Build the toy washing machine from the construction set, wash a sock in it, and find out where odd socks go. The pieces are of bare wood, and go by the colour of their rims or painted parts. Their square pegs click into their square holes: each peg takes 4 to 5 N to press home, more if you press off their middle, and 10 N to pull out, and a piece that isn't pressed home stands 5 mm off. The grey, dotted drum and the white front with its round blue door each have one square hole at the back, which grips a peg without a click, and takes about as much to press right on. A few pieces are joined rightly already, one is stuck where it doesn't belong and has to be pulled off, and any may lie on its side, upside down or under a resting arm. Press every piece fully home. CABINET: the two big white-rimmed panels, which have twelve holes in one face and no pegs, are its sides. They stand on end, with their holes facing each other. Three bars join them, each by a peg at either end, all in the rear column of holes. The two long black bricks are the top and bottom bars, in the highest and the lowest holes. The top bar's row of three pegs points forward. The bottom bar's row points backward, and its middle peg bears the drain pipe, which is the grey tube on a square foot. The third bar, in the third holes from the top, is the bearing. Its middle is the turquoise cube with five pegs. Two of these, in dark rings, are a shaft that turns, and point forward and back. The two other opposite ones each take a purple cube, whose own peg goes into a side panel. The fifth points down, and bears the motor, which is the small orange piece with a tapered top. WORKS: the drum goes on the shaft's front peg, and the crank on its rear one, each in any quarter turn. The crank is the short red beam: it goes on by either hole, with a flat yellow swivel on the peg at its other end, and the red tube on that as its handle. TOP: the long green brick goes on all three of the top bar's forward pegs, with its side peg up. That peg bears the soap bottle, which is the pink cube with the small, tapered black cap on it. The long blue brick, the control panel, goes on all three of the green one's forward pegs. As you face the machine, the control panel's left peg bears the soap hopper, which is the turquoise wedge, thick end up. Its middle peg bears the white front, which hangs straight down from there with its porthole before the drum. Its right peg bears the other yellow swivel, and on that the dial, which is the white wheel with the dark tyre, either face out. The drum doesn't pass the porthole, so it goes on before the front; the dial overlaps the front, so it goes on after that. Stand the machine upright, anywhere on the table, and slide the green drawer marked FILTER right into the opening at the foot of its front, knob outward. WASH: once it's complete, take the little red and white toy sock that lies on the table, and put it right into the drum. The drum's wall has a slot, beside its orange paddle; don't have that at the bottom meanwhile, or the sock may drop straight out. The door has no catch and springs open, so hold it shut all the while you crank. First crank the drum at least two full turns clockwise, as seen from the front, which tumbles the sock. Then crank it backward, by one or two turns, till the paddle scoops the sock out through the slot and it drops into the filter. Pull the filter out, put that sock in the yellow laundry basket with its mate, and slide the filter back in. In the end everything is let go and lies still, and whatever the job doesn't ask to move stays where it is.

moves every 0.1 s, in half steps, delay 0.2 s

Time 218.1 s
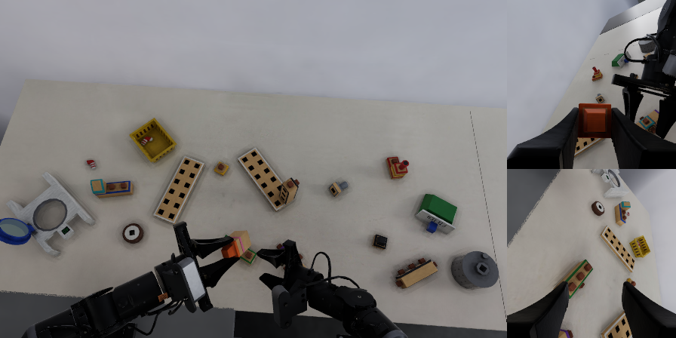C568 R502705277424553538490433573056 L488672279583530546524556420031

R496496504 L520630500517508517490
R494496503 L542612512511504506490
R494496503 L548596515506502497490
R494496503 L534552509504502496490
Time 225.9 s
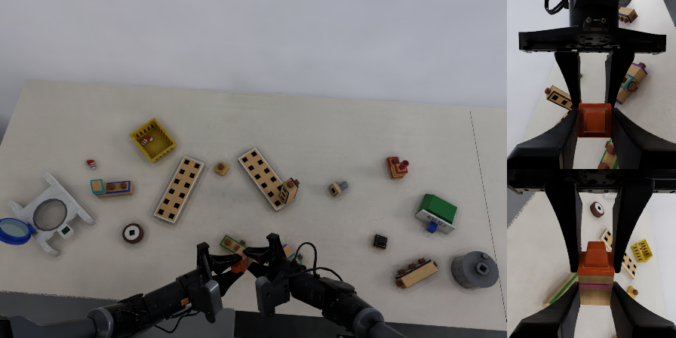C568 R494709281423552538490432573031 L491706277582538544508568427031

R546552519489518480490 L509470489507506490490
R549554519489518480490 L510466487509506489490
R552556519488520479490 L510464487509506489490
R552556519486520480490 L510464487509506489490
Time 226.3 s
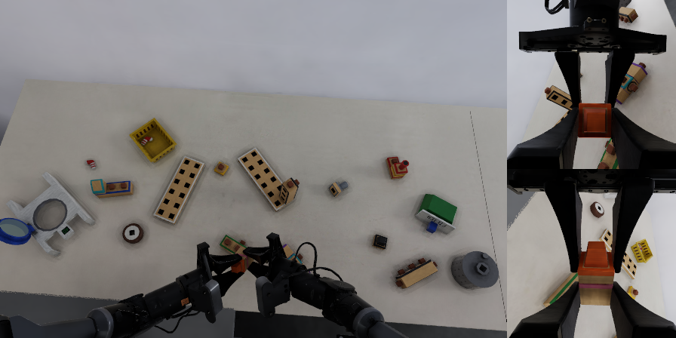C568 R494709281423552538490432573031 L491706277582538544508567427031

R555560519485522479490 L512462486509508489490
R559564521483524477490 L513460485510508487490
R563568522483524474490 L513456485512508486490
R566570522482526473490 L514454483512510486490
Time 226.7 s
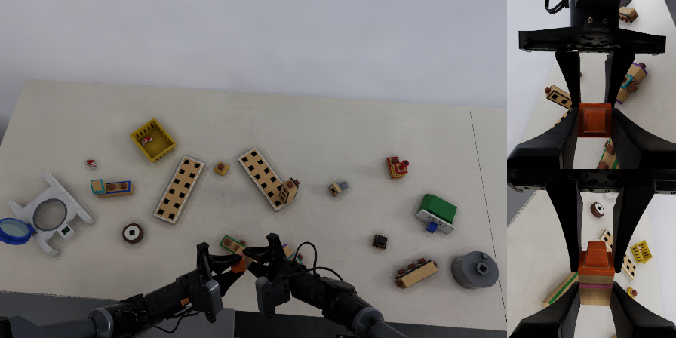C568 R494709281423552538489431572031 L491706277581538544508567426031

R565568524483526474490 L513454485512510486490
R563566522483526474490 L513456485512508486490
R545550509486516483490 L510462490510506487490
R516516502494506494490 L503480497504502493490
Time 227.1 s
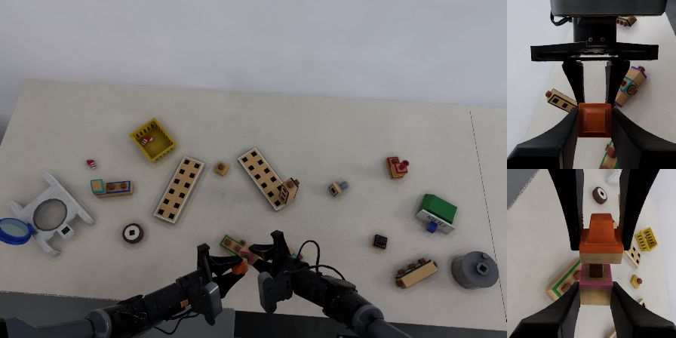C568 R500715284431560541490436576031 L493704276584535542508569428031

R510510502 L499486501
R508510500 L499486501
R507510499 L499486501
R507510499 L499488501
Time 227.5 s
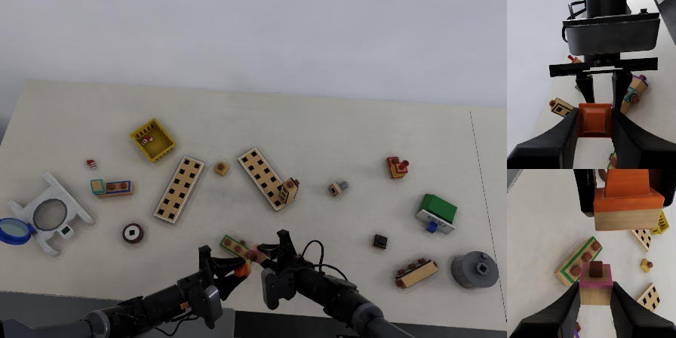C568 R503718285435563542490438578031 L494702275585532541508570429031

R507510499 L497490503
R507510499 L497490503
R507510499 L497490503
R507510499 L499490501
R507510499 L499490501
R507510499 L497490503
R507510499 L497490503
R507508499 L497490503
R507508499 L497490503
R507508499 L499490501
R507506499 L499490501
R507506499 L497490503
R507508499 L497490503
R506506500 L497490503
R506506500 L497490503
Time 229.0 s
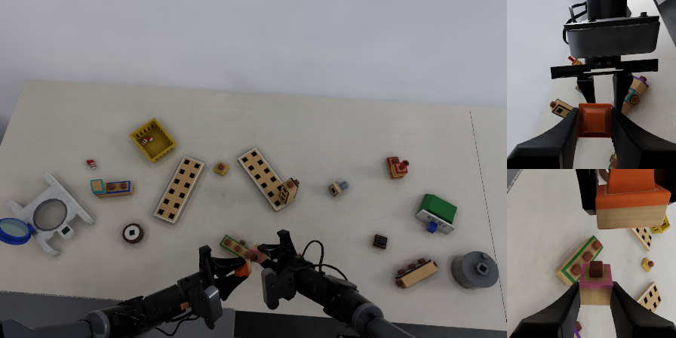C568 R503719285435564542490439578031 L494701275585532541508570429031

R507506499 L497490503
R506506500 L497490503
R501488521498512510490 L497490503
R498468544500522520490 L499490501
R500456566498536530490 L499490501
R503448583497544537490 L499492501
R516446596497552542490 L497492503
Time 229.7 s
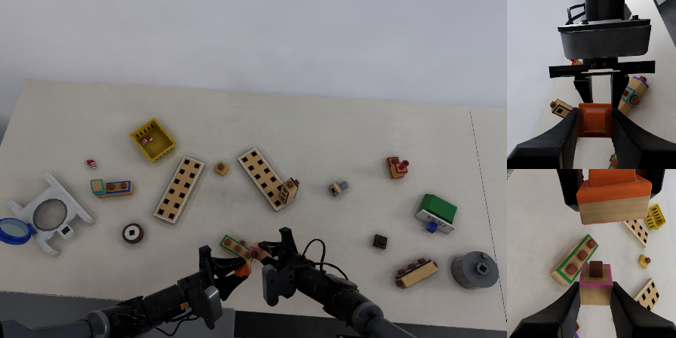C568 R503717288435561545498439579031 L494701275585532541508570429031

R525444606496558545490 L497492503
R544440614498566549490 L499492501
R556440618499570551490 L499490501
R573444616501572552490 L499490501
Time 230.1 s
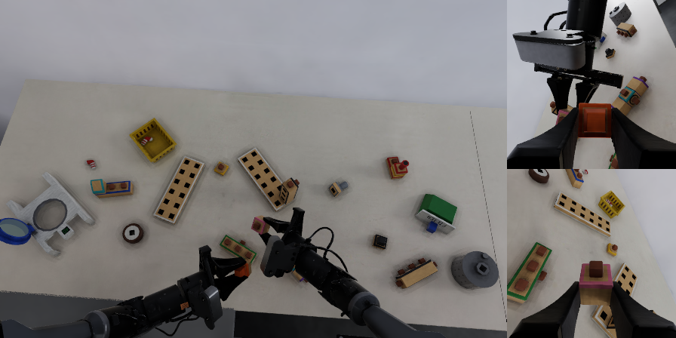C568 R505710302439549562533445577031 L494701274586532541508570429031

R583448612502572551490 L499492501
R598458600502574548490 L499492501
R608466594504574547490 L497492503
R622484580501576544490 L497492503
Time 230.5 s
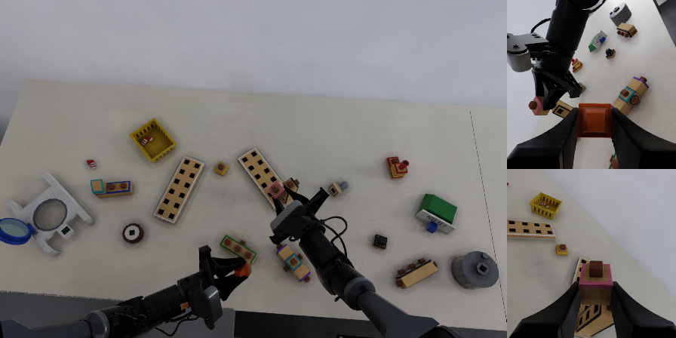C568 R516702320457536583573460556031 L494701274586532541508570429031

R629496570501578541490 L497492503
R636514552499580537490 L499494501
R641528539498580535490 L499494501
R644544519495582530490 L499494501
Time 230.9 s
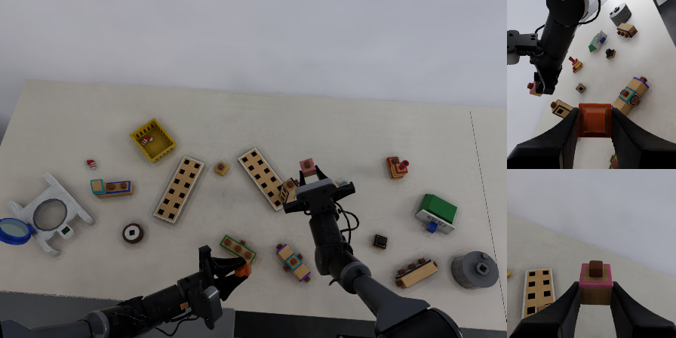C568 R534701333487530594596481519031 L494701274586532541508570429031

R647554505495582527490 L497494503
R643564484493584524490 L497494503
R640568470493584521490 L499494501
R629574450491586520490 L499494501
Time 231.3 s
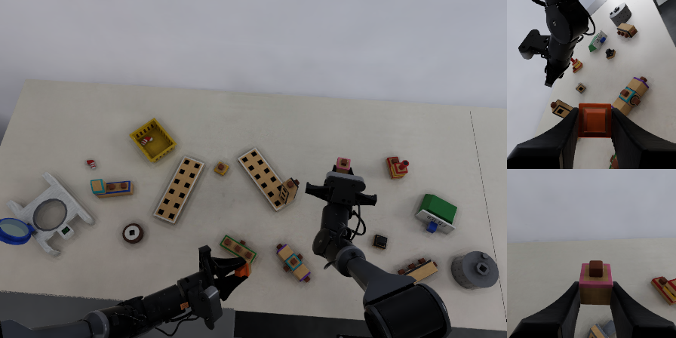C568 R557710336525535590597498474031 L494701274586532541508570429031

R624576435491584517490 L499494501
R609572422490582513490 L497494503
R597568414489580511490 L497494503
R570570426491562508490 L499492501
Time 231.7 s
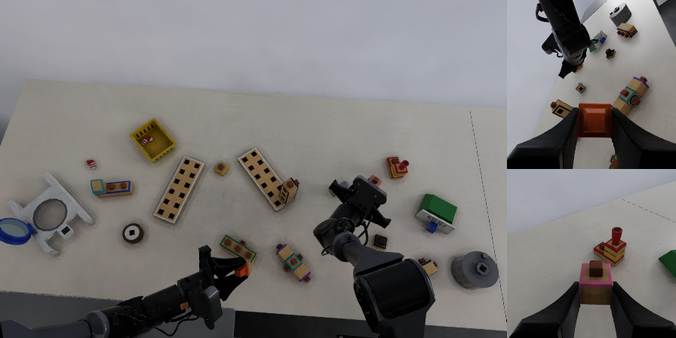C568 R577723328559545568574504433031 L494701274586532541508570429031

R550576440493548504490 L499494501
R527558468499526501490 L499494501
R511534489503512500490 L499492501
R506514500 L497494503
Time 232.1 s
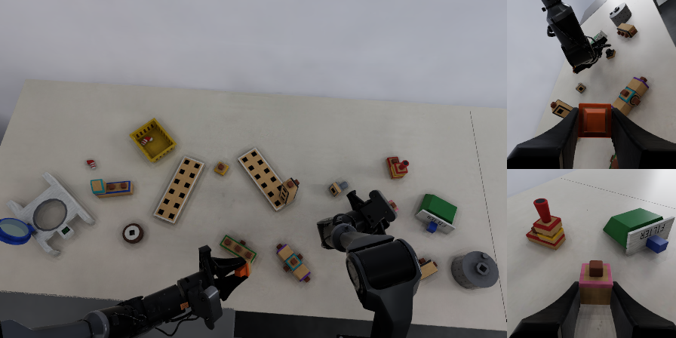C568 R588735316575551542548501412031 L494701274586532541508570429031

R504508504 L497494503
R501508504 L499492501
R500506503 L499494501
R500506503499498501514 L497494503
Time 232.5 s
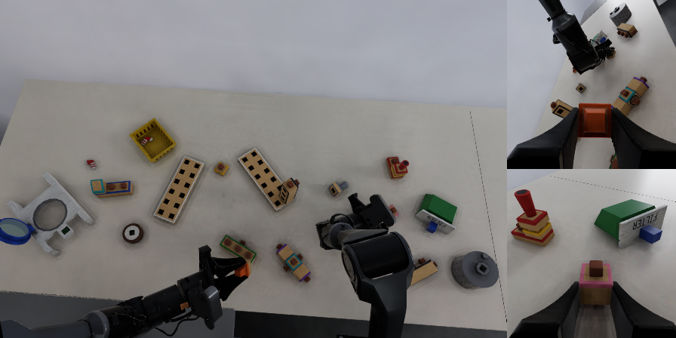C568 R589738315577550540545502410031 L494701274586532541508570429031

R500506503499498501511 L497494503
R500506503499498501508 L499494501
R500506503 L499494501
R500504503 L499494501
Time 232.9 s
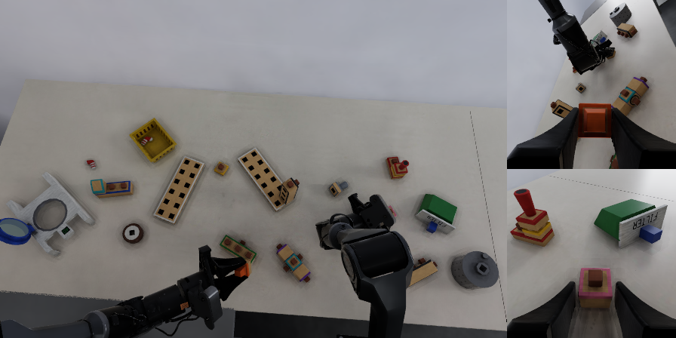C568 R589738315577550540544502410041 L494701274586532541508570429031

R500504503 L499494501
L497494503
L497494503
L497494503
L499494501
L499494501
L499494501
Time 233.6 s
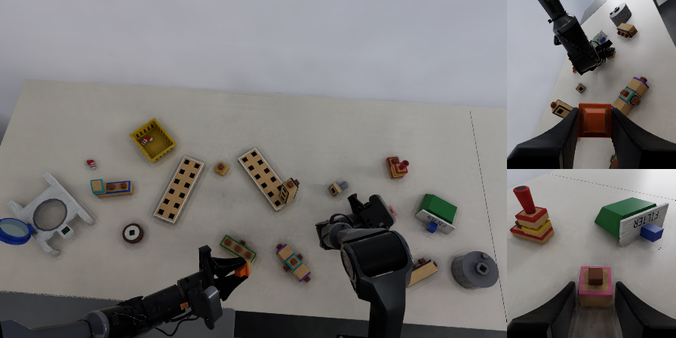C568 R589739315577550540545502411041 L494701274586532541508570429031

L497494503
L497494503
L499494501
L499494501
L499494501
L499494501
L497494503
L497494503
L499494501
L499494501
L497494503
L497494503
L499494501
L499494501
L499494501
L497494503
L497494503
L499494501
L499494501
R475482485499498499500 L467482524506488503490
R447466471499494499500 L438470546510476507490
R432452502508478511500 L389470552507464516490
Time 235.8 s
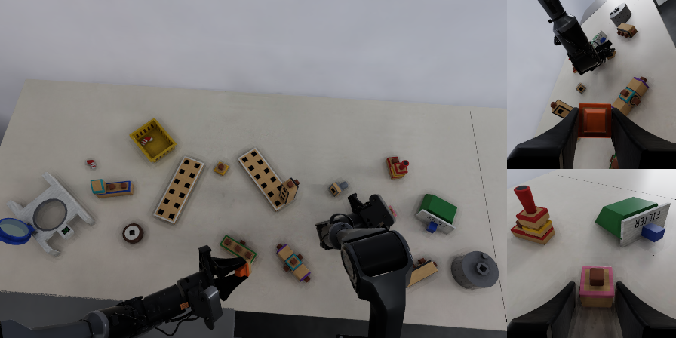C568 R589739315577550540545502411041 L494700275586531541509570429031

R430446537519466526500 L354482544500460523490
R430438565524452536500 L349496496488474520490
R421434574525442540500 L365508450481490515490
R414424561519436537500 L415500395482518498490
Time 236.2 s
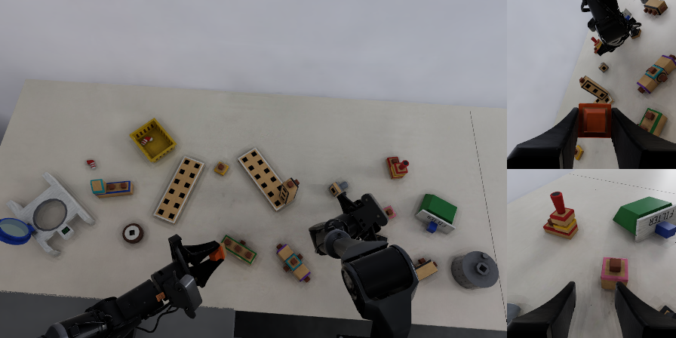C568 R578732318566554552555512417041 L477692282575533557518574435031

R410418545515432533500 L458488362485540487490
R409412516509428527500 L509478394466534491490
R411410492505426520500 L540476441445522501490
R423418452496424507500 L564482494432500510490
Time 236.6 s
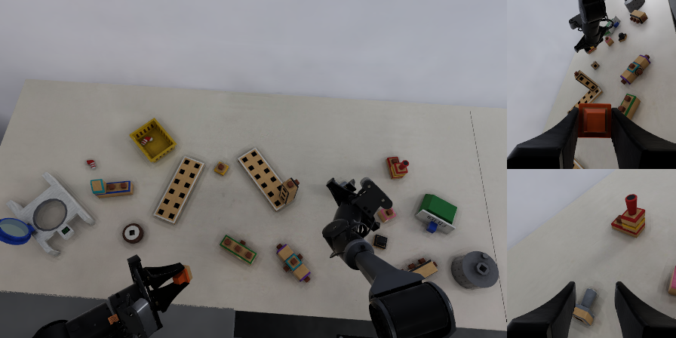C568 R565719329531557576574535443041 L464688267581534548514568428031

R436428420487424496500 L575492522430490515490
R473452384475434477500 L584512538435480519490
R504470360468444464500 L590526544437474522490
R542492356465464456500 L598542547444466523490
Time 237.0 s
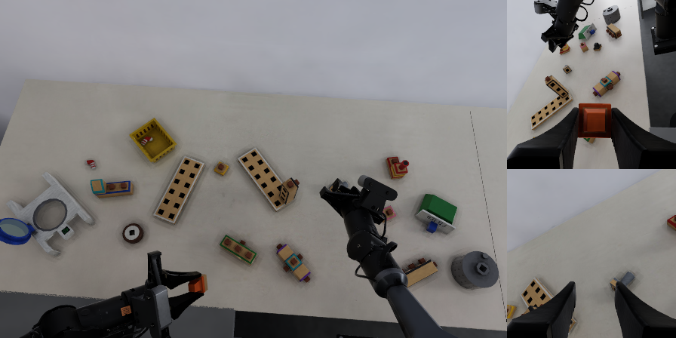C568 R553705322495559580589539477041 L474684266579552532511541409031

R567504360465480450500 L603554548449464525490
R575508382471492453500 L610570544456460523490
R572506402477498461500 L613582541461458523490
R548504440485500476500 L615596536469456519490
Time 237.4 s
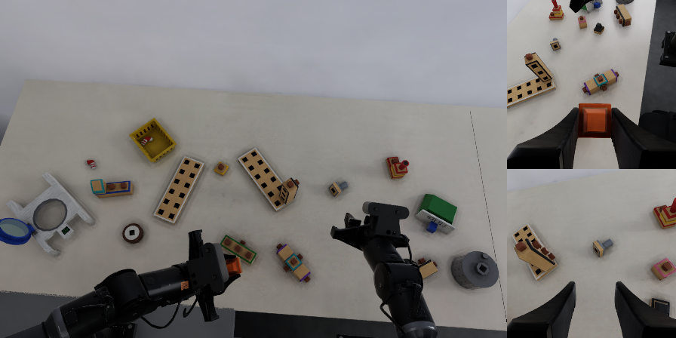C568 R559702301494574567599515493041 L492690274566571527525513404031

R523504469492500489500 L614608531473456518490
R506502486 L610618524480456517490
R502500493 L604624519486458514490
R500500494 L576616510491468508490
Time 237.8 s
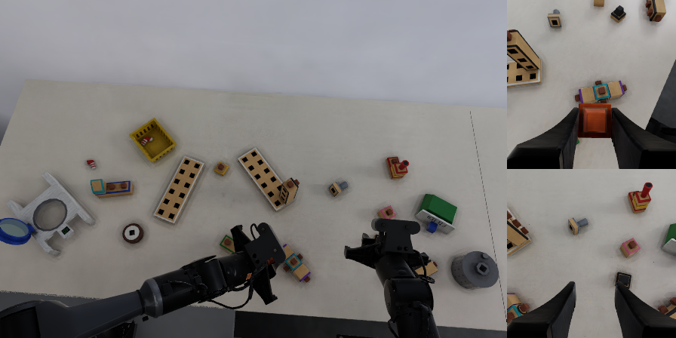C568 R566703292504579561600501492041 L512706281551582528547501412031

R500500494 L554606504494476506490
R500500494 L525566500497488503490
R500500494 L514530500
R500500494 L506506500
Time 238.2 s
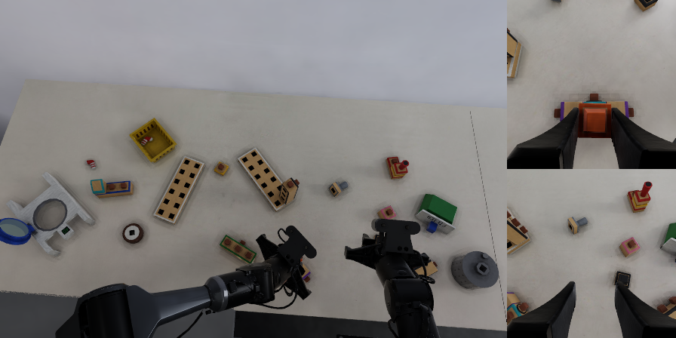C568 R567703291504580560600501492041 L524725283540586532562500422031

R500500494 L504500499
R500500494
R499500496
R499500496
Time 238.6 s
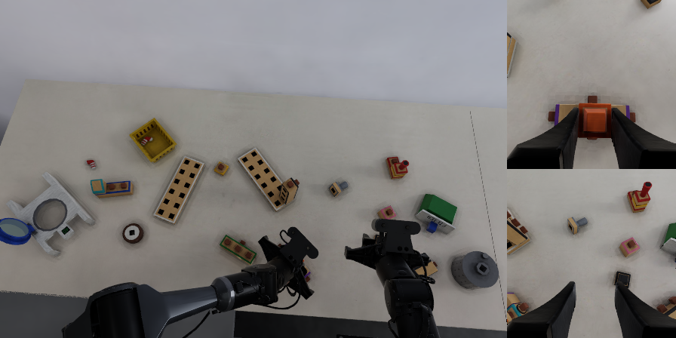C568 R567703291504580560600501492041 L525727283540586532564499423031

R500500494
R499500496
R499500496
R499500496
R499500496
R499500496
R499500496
R499500496
R499500496
hold
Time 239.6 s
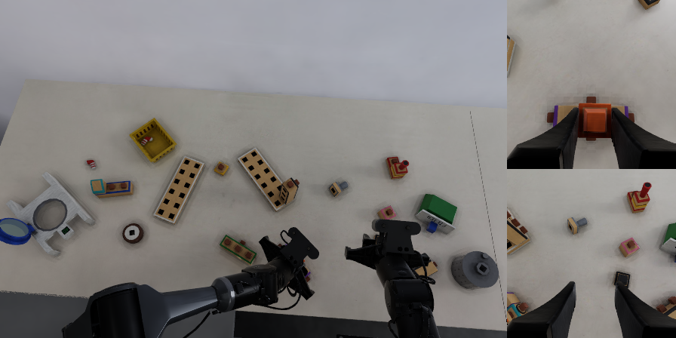C568 R567702291504579561600501492041 L526727283540586532563499422031

hold
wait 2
L494506497501500499490
L489512494503498500490
L490510496
